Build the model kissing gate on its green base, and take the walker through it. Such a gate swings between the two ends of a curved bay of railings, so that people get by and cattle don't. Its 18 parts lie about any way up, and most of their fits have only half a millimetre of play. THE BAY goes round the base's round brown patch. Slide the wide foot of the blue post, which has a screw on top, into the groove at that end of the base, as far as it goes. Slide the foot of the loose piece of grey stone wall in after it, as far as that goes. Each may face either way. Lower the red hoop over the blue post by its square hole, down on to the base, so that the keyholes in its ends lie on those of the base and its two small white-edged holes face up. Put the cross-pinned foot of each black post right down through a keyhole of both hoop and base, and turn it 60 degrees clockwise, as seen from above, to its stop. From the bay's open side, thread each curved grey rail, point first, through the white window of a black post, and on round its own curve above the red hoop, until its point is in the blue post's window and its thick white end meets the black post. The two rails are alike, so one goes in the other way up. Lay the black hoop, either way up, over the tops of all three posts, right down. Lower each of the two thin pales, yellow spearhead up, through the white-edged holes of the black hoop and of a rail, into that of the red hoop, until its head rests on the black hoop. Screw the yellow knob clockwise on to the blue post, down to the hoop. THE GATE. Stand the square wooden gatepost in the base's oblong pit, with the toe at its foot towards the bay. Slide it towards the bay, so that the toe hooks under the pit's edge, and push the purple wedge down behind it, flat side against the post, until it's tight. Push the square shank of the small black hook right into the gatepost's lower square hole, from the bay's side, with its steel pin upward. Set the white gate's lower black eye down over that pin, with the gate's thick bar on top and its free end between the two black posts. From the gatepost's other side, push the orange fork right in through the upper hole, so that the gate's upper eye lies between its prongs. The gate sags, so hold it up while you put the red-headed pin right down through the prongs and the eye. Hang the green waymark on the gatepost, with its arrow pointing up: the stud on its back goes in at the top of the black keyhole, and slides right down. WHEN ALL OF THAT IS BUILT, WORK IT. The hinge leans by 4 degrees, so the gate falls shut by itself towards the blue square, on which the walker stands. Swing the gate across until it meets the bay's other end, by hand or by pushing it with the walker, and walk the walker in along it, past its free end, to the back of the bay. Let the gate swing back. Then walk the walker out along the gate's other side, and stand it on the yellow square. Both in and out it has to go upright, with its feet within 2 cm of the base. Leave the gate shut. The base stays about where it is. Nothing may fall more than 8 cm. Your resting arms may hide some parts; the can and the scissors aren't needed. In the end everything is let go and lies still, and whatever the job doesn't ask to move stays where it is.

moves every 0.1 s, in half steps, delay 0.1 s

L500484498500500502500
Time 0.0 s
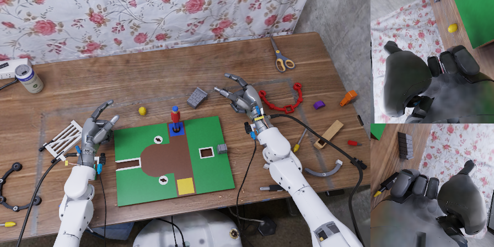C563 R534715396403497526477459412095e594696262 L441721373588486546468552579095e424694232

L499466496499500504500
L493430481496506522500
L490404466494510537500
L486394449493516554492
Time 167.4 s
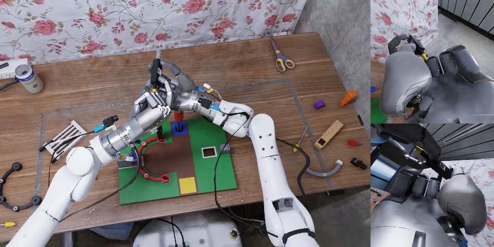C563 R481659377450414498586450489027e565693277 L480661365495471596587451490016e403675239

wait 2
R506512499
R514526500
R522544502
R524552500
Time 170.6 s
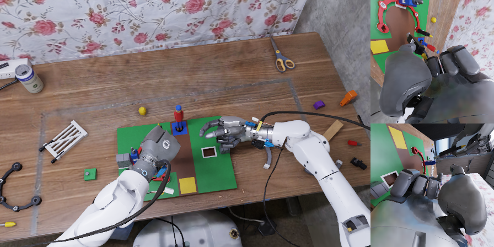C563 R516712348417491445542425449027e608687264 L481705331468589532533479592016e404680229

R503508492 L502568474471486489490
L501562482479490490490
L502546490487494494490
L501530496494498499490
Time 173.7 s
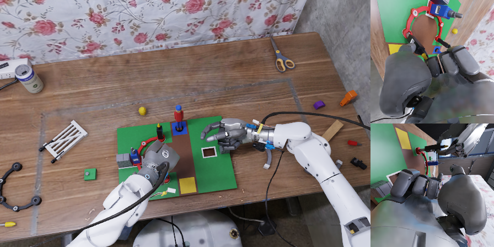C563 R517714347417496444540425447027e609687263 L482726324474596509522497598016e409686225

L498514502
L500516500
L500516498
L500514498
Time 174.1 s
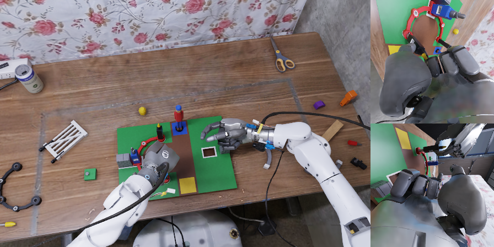C563 R517714347417496444540425447027e609687263 L482728324474596509522497597016e409686224

L500508500
L500506500
hold
hold
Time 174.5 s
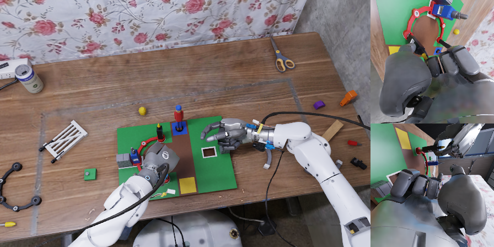C563 R517714347417496444540425447027e609687263 L482729324474596509522497597016e409686224

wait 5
L500506500
L500512500
L500516500
L500520498
L498518498500504500490
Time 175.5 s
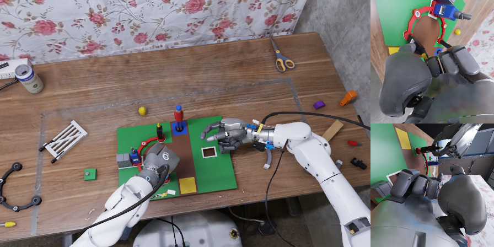C563 R517714347417496444540425447027e609687263 L482732324474596509523497597016e409686223

L498516498500508498490
L498508500500518500490
L496502499500526500490
L494502499500532500490
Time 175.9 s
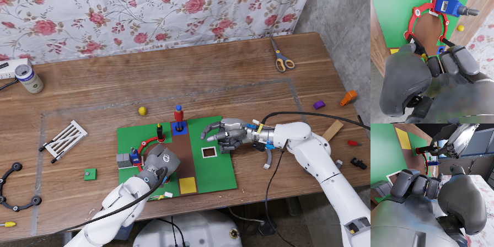C563 R517714347417496444540425447027e609687263 L483734324476596512529496596016e407685223

L494504501500532502490
L494504501498532502490
L494504501498532502490
L494504501500530502490
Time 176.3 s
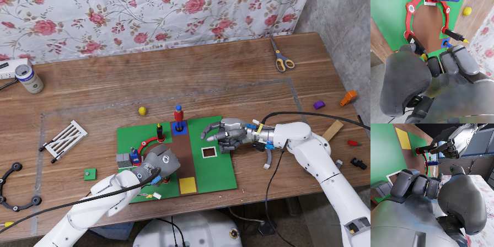C563 R517714347417496444540425447027e609687263 L483734324480596517553496584016e402677228

L494504501500530502490
L494504501500532502490
L494504501500532502490
L493504503500530502490
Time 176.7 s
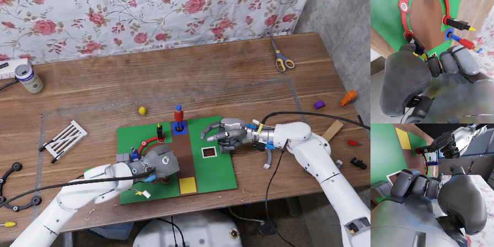C563 R517714347417496444540425447027e609687263 L483734324484596522572496570016e400673235

L493504503500530502490
L493504503500532502490
L493504503500532502490
L493504503498530502490
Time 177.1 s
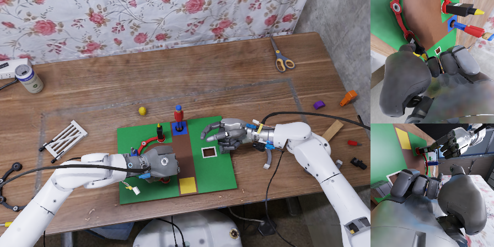C563 R517714347417496444540425447028e609687263 L483734324490596526586495551016e401671244

L493504503498530502490
L493504503500530502490
L495502503500530502490
L495504503500520502490e504470539
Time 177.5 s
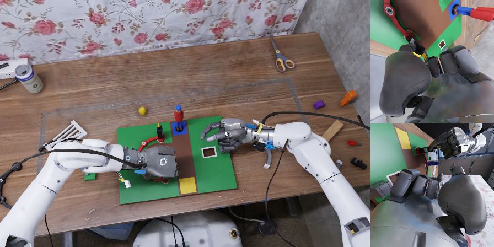C563 R517714347417496444540425447028e609687263 L482734324496596527595495530016e404668253

L495504503500512502490e495468528
L496504501500506502490
L496504501
L496504501
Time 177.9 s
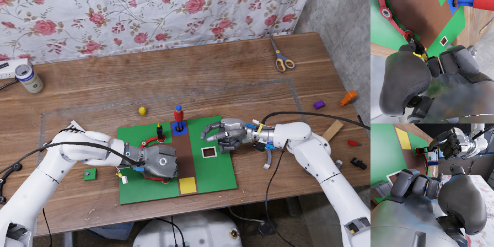C563 R517714347417496444540425447028e609687263 L483734324498596527597496522016e404664258

L496504501
L496504501
L496502501
L496502501
L496502501
L496502501
L496502501
L496502501
L496502499
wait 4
L498502500500500500520
L498502500500500500520
L498502500500500500514
L514490498
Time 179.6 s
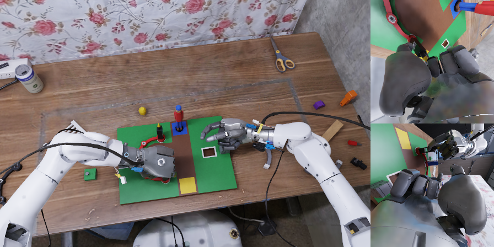C563 R517714347417496444540425447028e609687263 L480735324496596527597498523029e404664258

L512490500
L510492502
L508494503
L503488507
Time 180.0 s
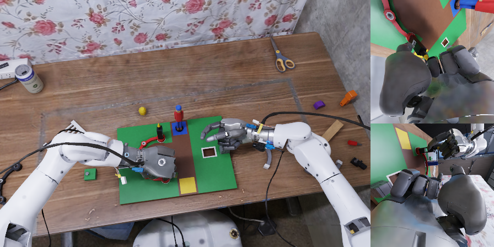C563 R517714347417496444540425447028e609687263 L481735324497596526597497522030e404664258

L498484510
L496476513
L495474517e493472515
L492468521e493464519
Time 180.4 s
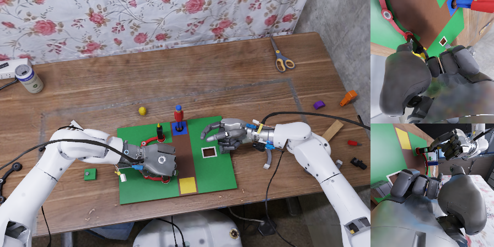C563 R517714347417496444540425447028e609687263 L482731325498596527597496522030e404662259

L486470520
L489478514
L492486511
L497494506e497482508
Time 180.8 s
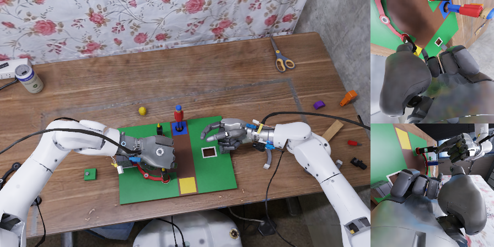C563 R517714347417496444540425447028e609687263 L481726328498596527597496522030e403658262

Le495484505
L494502499
L496502497
hold
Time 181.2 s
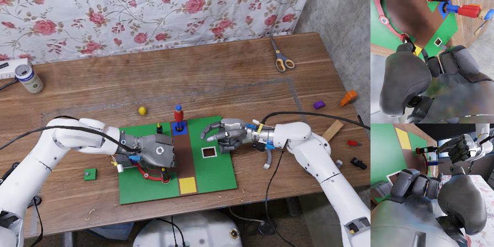C563 R517714347417496444540425447028e610687263 L481725329498596527597496522030e403656263

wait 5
R506494499507502493500
R510486500514504486500
R527488498531508471500
R537494496545512459500
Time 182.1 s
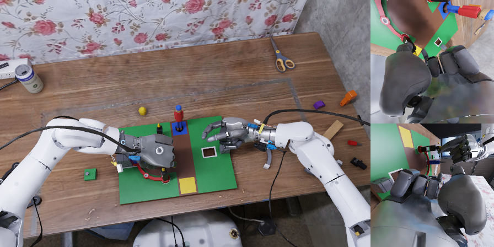C563 R519713347416507446532427440028e613685260 L480725329498596527597496522030e403655263

R542500491552510456500
R541506485554504458500
R543514485556500459500
R543516485556498459500
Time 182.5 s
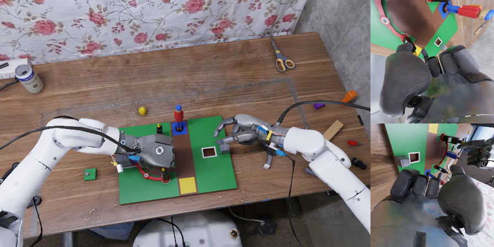C563 R528715346423551463507450414028e624677250 L480725329498596527597496522030e403655263

R545520485555494461500
R547522484555490461500
R551526484553484462500
R551528484551478462500
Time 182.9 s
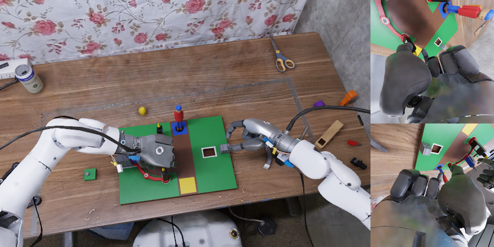C563 R537718345444582489503489401028e632668241 L480725329498596527597496522030e403655263

R559532490549474462500
R561532490547470463500
R566534493545464463496e508480491
R568536493541460462500e504490499
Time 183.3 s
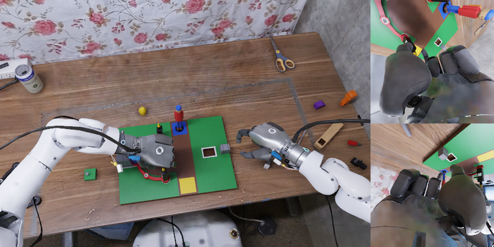C563 R548724342468594513527522406028e636660239 L480725329498596527597496522030e403655263

R571534500532456465500
R571532500526452464500
R572532504518450463500e498480559
R569536501511450461500e491492563
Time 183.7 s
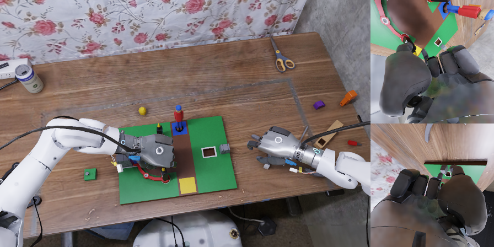C563 R561732340486595528564530429026e637654244 L480725329498596527597496522030e403655263

R559528510502456466500
R551524513497460469500
R541526511494468475500e473530566
R528524513491476480500e468536559
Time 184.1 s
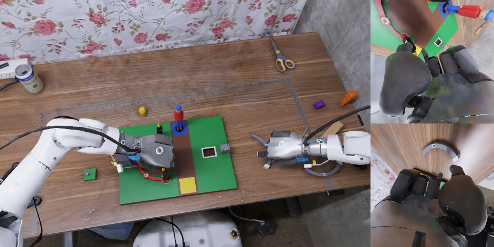C563 R574740339502597526589510455026e634654257 L480725329498596527597496522030e403655263

R512516514494488489500
R503510517499496496500
R501508506
R498504502
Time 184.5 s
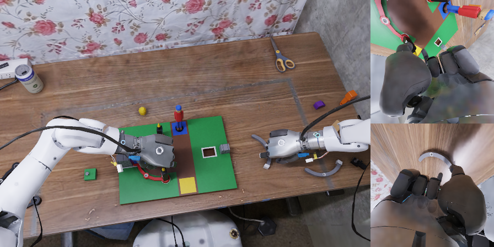C563 R577744340508597522593501462026e630658265 L480725329498596527597496522030e403655263

R496498501
hold
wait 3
R495504495
R491510490
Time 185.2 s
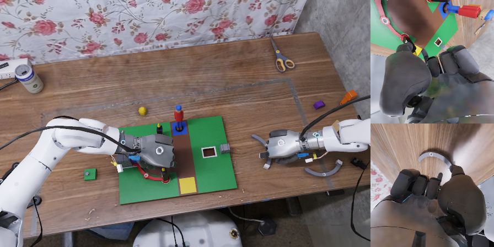C563 R577744340508597522593501462026e630659265 L480725329498596527597496522030e403655263

R495520491500502498500
R498526498
R500532502
R501536504
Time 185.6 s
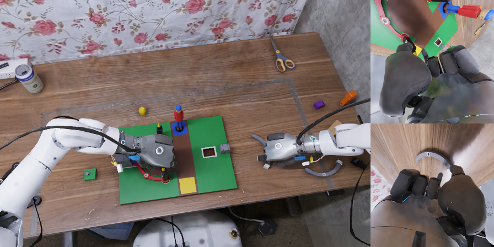C563 R576748339509597523592501461026e630660264 L480725329498596527597496522030e403655263

R501532506
R501524508
R501518506
R501516504
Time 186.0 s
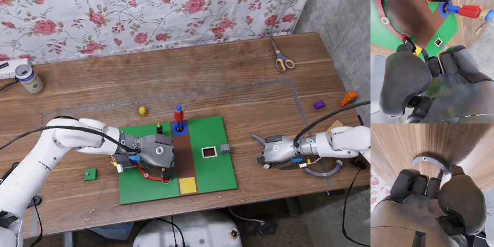C563 R576754340509597522592500461026e628663265 L480725329498596527597496522030e403655263

R500510502
hold
hold
hold
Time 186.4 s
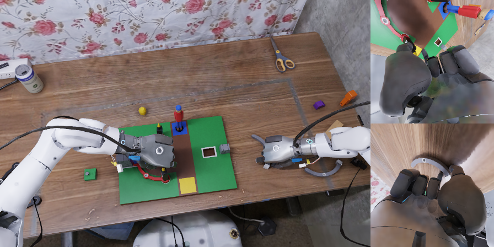C563 R576755340509597522592501461026e627664266 L480725329498596527597496522030e403655263

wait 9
R502504502
R502506502
R502506502500500498474
R502506502500500498474
R502502500500500500493
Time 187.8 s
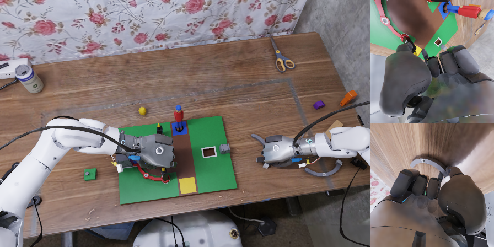C563 R576756341509597523592501461010e627664266 L480725329498596527597496522030e403655263

R502504498500500500493
R502504498500500498493
hold
hold
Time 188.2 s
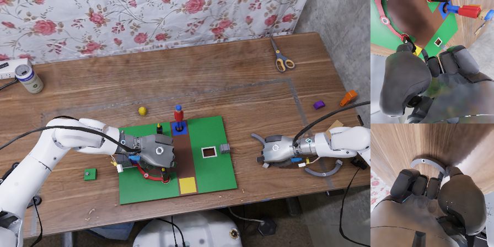C563 R576756341509597523592501461010e627664266 L480725329498596527597496522030e403655263

hold
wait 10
R502488498 L500486502500498498500
R502474498 L502470502503494494500
R495456505499498504493 L503452509506476479500
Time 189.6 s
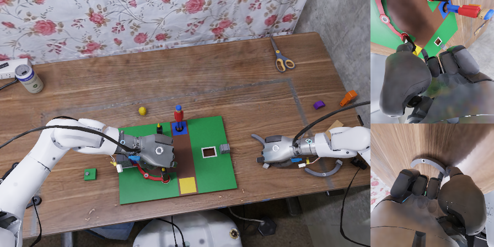C563 R576756341509597523592500461010e627664266 L480724328498596526597496523030e402655263

R485440516498494510493 L504444513504458466500
R456418519497490516493 L498456510496448465500
R432406517495490519493 L503462509488444463500
R408400505495490519493e494472536 L505470507477444468500
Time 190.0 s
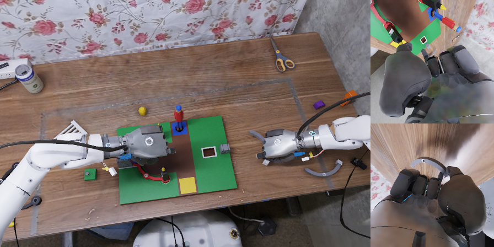C563 R571743341502598519594505466010e627661269 L481712332513595528581474553030e394655248

R403404498497490516493e499466528 L505474505468448472500
R399416485498490512493 L507472507460454475500
R392424480496492510493 L505474509455458476500
R381440482499494506493 L503478509459468481500
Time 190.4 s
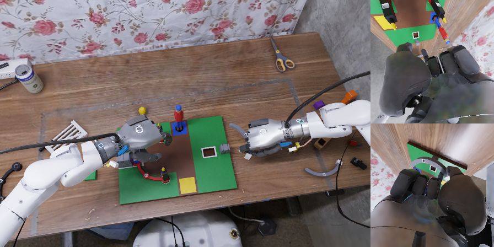C563 R551725339490598514595514471010e625658275 L482705334526596509549479585030e391655238

R373454483501496504493 L503482507462476485500
R366486479502498500493e478516523 L503486507475484490500
R365510483505502495493e467530525 L505488507487492494500
R371536484506504491493 L504494503492498497500
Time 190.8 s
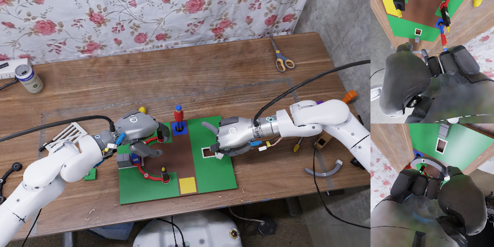C563 R526720337490598515594514470010e621661278 L482702335535593492533496594030e390655238

R375550485506506489493 L502496502
R394556492506508487493
R408552493506508487493 Le505514497
R433540499506508489493 Le505514497
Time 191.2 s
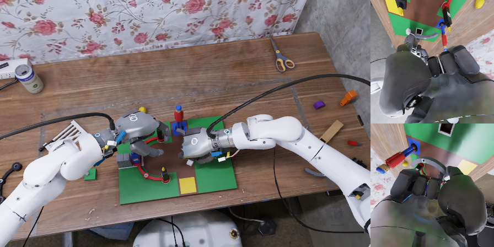C563 R504732335501598520594506465010e611671282 L483702335536593490533498594030e391655238

R449530500503506492493
R467522505503504494493
R475518506503504494493
R487506506
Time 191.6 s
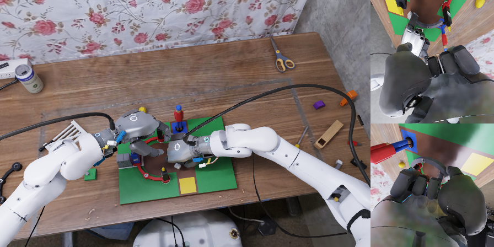C563 R495739336509597523592501461010e603677284 L483702335536593490533498595030e391656238

R494496501
R497494504
R497494504
R497494504
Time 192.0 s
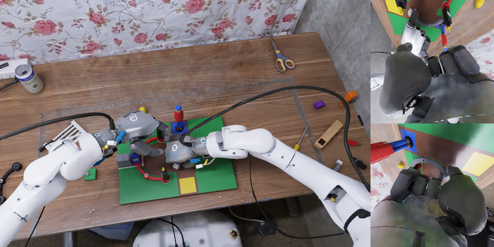C563 R495740336510597523592500461010e601678284 L483702335536593490533498595030e391656238

R497494504
R498494502
R498496502
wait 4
R500498500502494502493
R502496500501488504493
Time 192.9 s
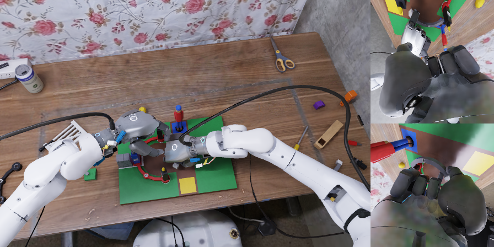C563 R494739336509597524592501461010e601677285 L483702335536593490533498595030e391656238

R507500505502486502493
R511504510500488498493
R509504508
R501502504
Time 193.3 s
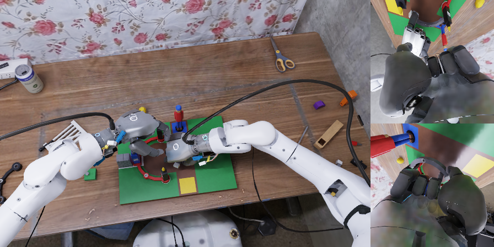C563 R495739337506597525595502469010e601675287 L483702335536593490533498595030e391656238

hold
R501502496
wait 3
R502504500500496500493
R504504503502492500493
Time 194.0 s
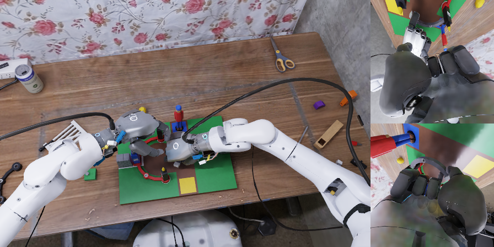C563 R495739337506597525595502470010e600675288 L483702335536593490533498595030e391656238

R506504511502488498493
R506502511500486500493
R504498515500486500493
R502496514498488498493
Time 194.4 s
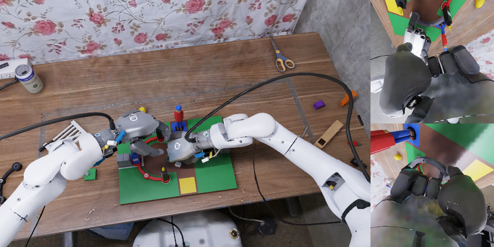C563 R496739338503597526598502479010e599673290 L483702335536593490533498595030e391656238

R500496514498488498493
R500498514498486498493
R500500510498490498493
R499500508500492500493
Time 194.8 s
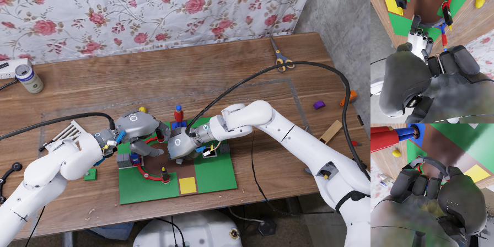C563 R496738340502597525599501488010e595670295 L483702335536593490533498595030e391656238

R499502504
hold
hold
hold
